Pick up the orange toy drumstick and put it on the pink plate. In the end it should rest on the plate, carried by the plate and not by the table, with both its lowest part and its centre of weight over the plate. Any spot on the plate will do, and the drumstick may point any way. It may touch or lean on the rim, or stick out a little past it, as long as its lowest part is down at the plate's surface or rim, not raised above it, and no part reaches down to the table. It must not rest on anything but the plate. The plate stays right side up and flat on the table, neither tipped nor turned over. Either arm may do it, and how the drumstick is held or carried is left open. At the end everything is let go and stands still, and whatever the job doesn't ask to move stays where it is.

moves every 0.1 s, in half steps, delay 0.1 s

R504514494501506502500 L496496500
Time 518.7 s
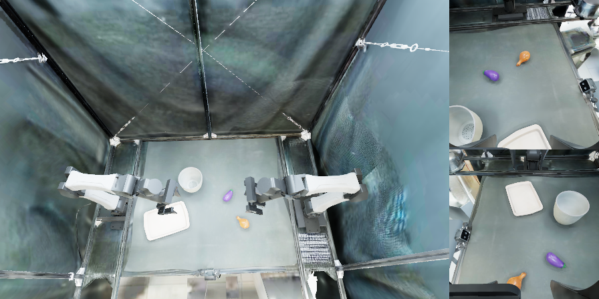C561 R519755322424564497498501600073 L445761324574567491488501401074

R508528490502512504500 L489494501
R518558476501524506500 L478486504
R529586467501534506500 L465478505
R536606459502548510500 L454476506
R538610458503558516500 L447478505
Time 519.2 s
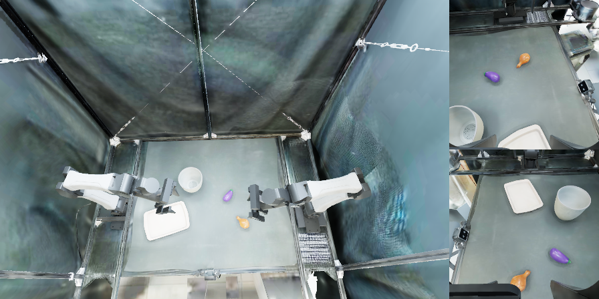C561 R524766315422562505506499600073 L443757324576564491488501401074

R537608461503568521500 L445486505502500508500
R536604468503574525500 L443490506501500511500
R533604472503578530500 L444494508501500511500
R534612473504580529500 L442492507501500511500
R527610487504574529500 L445494505501500511500
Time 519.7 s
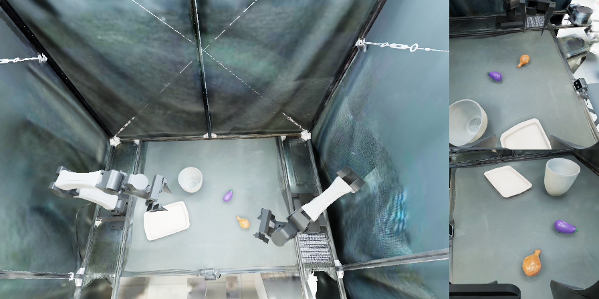C561 R532789300424556533537496593073 L435751325577563491488501401074

R521602503504568529500 L450496506501500511500
R501570522502552528500 L459502506501500511500
R481546526498536525500 L464508503501500513500
R473524528498520519500 L475512503501500511500
R472518526498512514500 L481512502502500510500
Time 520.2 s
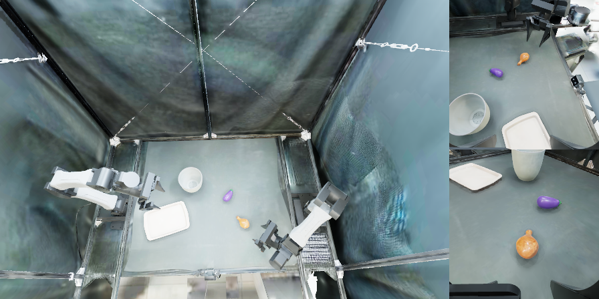C561 R533805300431547554561499579073 L430748326577563491488501401074

R484516523502506508500 L483512501502500508500
R498516519505502502500 L485512500502500508500
R505514515508500498500 L486512502502500508500
R508514518509500496500 L487512501502500508500
R511516519511502495500 L490510502501500506500
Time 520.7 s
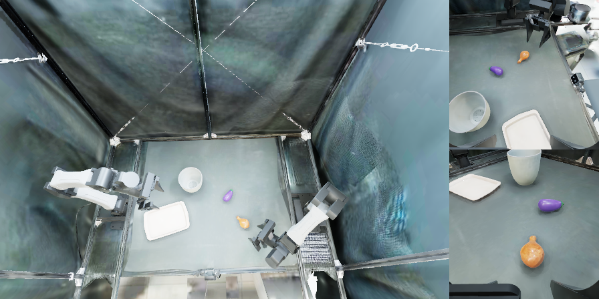C561 R529805300429546554563506577073 L429749326576565491488501401074

R512516521511502495500 L492506502
R511514519509502496500 L496504502
R508508514506502495500
R503502507
hold
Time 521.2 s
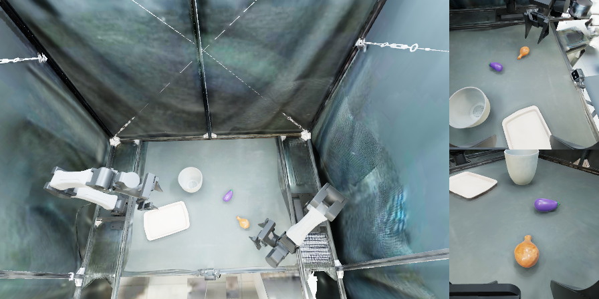C561 R531807303431545557564501577073 L428750326574566491488501401074

hold
hold
R497498497
R497498497
R496496495
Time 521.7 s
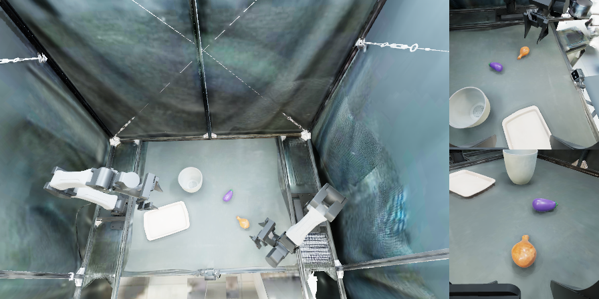C561 R531807303431545557564499577073 L428750326574566491488501401074

R496496495
R498498496
hold
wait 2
R482514517
R467524533499498503500
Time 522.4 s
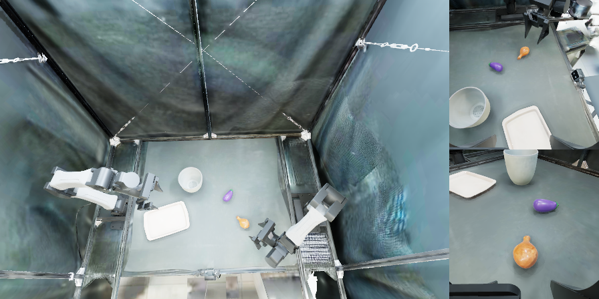C561 R530807303431545557564500577073 L428750326574566491488501401074

R461532540
R463534530500494500500
R462526509497490499500
R463520501494490501500
R471518500496490500500
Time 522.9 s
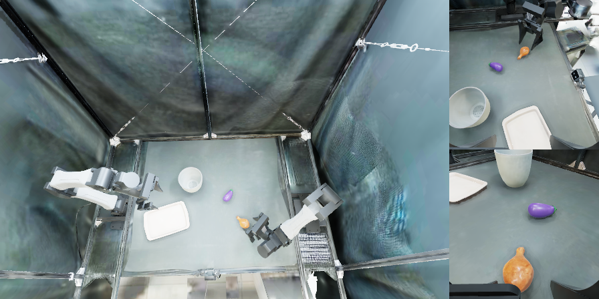C561 R524811312432543560566499575073 L428750326574566491488501401074

R478518501496492500500
R487518500497492497500
R489518501497492497500
R490518502497492497500
R491518504498494496500
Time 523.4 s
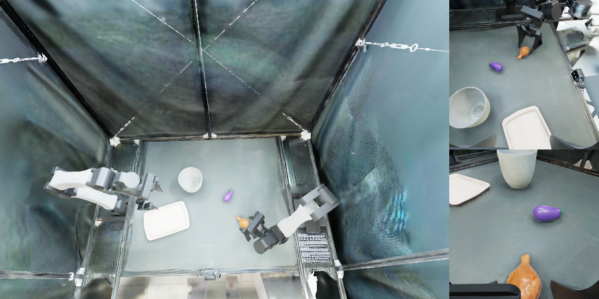C561 R520813313431543559565501576073 L428750326574566491488501401074

R493518503498494496500
R497514499498494496500
R500510496497494499500
R502508495497494499500
R505510496497494497500
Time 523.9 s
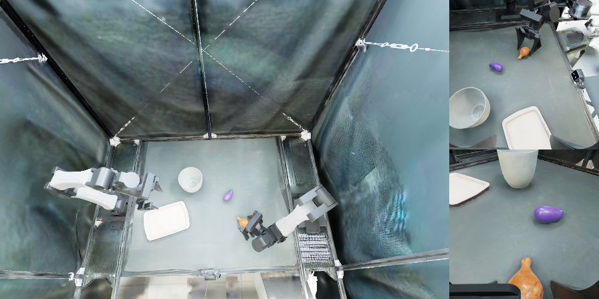C561 R518814314431543558565501576073 L428749326575566491488501401074

R505510496498494496500
R505508497
R501504497
hold
hold
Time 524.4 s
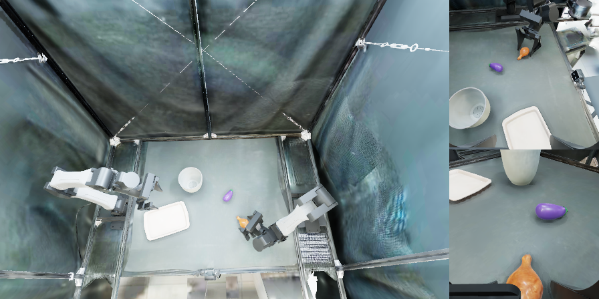C561 R519815314430544556563500578073 L428749326575566491488501401074

hold
hold
hold
R501500502500502500460
R501500502500502500460
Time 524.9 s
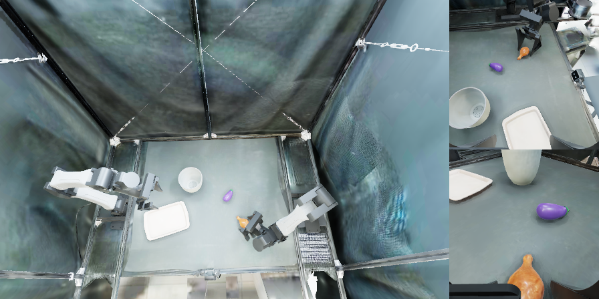C561 R519815313430545556563500578061 L428750326575566491488501401074

R501500502500502500460
R501500502500502500460
R501500502500500500460
R501500502500500500460
R501500502500500500460
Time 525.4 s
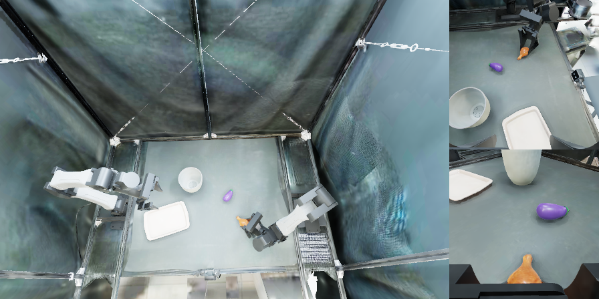C561 R519815314430545556563500578041 L428750326574566491488501401074

R501486502
R500472500
R486442502500494500490
R469416503501488502490
R424396502499482503490
R392392499499474503490
R366412500503468501490
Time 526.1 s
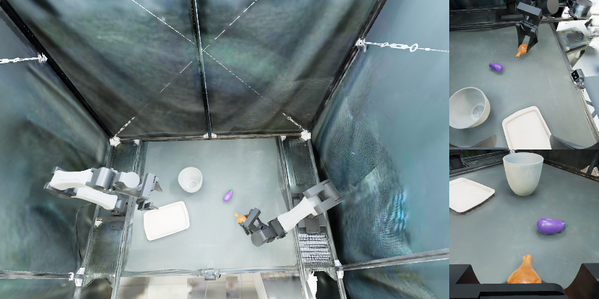C561 R511803316428544554560501580041 L428750326574566491488501401074

R358432502504462498490
R350456499505460497490
R346472496505458497490
R343478493504458498490
R340476492503458501490
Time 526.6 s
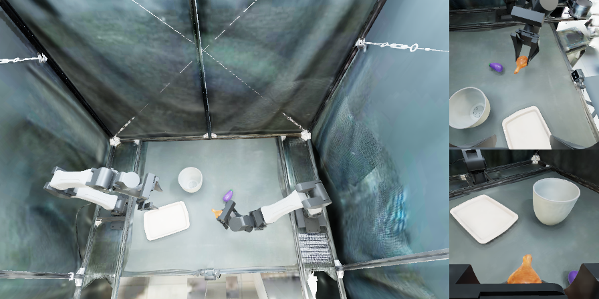C561 R483795320421546541547500589041 L428750326574566491488501401074

R338480493502458504490
R344490495503460503490
R351508496504460500490
R355524496505460496490
R372542495505462496490
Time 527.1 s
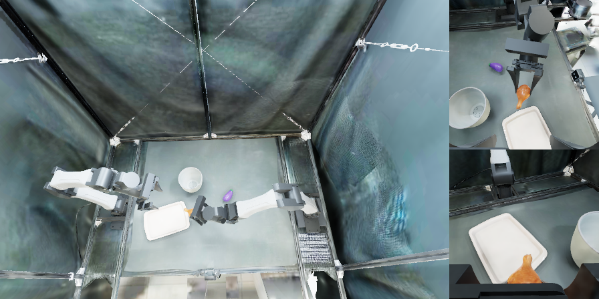C561 R450795322413543525528502596041 L428750326574566491488501401074

R387552495504466494490
R418562494504470494490
R436568490504472494490
R464564488504478494490
R475558489503482497490
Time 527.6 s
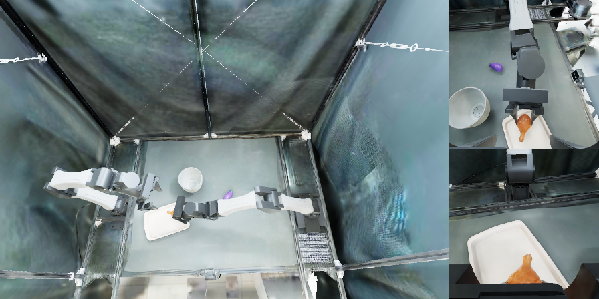C561 R432807323411544512514501599041 L428750326574566491488501401074

R485542491504486498490
R486526493503490501490
R485508496503494505490
R483496497503496507490
R486496498503496507490
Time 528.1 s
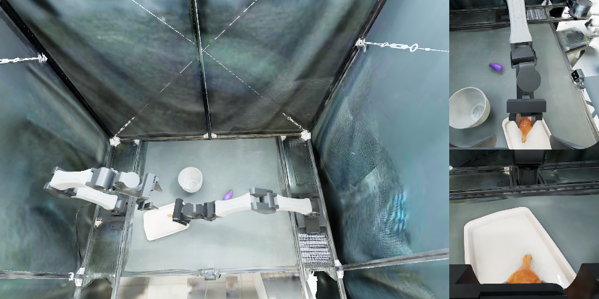C561 R432814323412547508510501600041 L428750326574566491488501401074

R486496498503496505490
R488496497503496505490
R488496497503498505490
R488494499503498505490
R488496499503498505490
R490494498
R492494497
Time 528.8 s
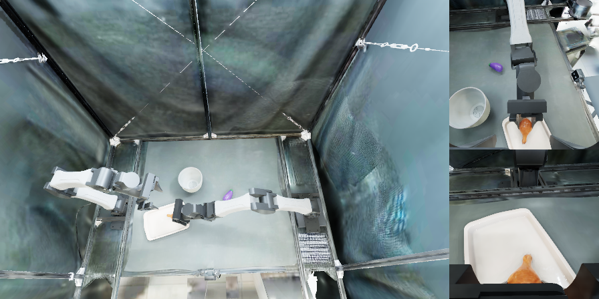C561 R431815323412546508509500600041 L428750326574566491488501401074

R495494498
R497494497
R498496496
hold
hold
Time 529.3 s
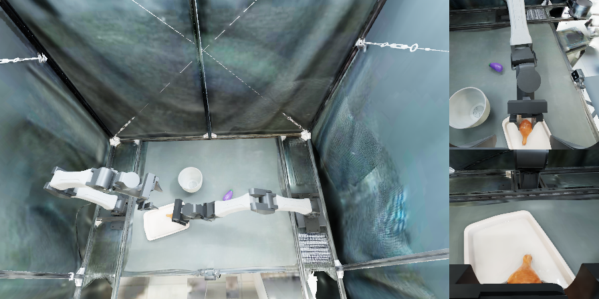C561 R430814323411545508508499600041 L428750326574566491488501401074

hold
R499500498498500501528
R500500500498500501528
R500500500500500500527
R502500499499500498508
hold
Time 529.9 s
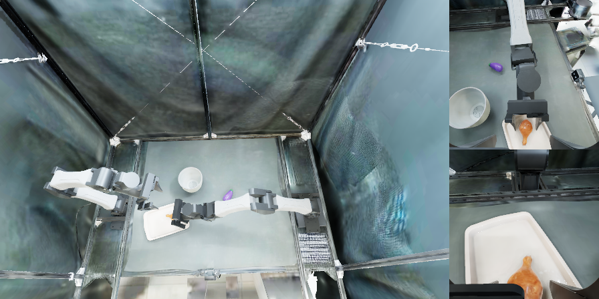C561 R430814322411544508508500600069 L428750326574566491488501401074

hold
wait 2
R504482500499500498505
R506464499499500498505
R525424497
R540382497
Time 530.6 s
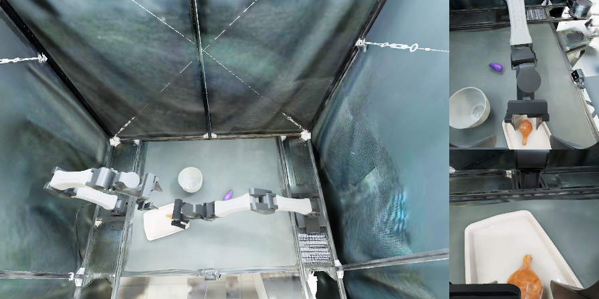C561 R431815322412547507508499600073 L428750326574566491488501401074

R556366496
R557362496500500509500
R540402497500500509500
R524450500
R513488499
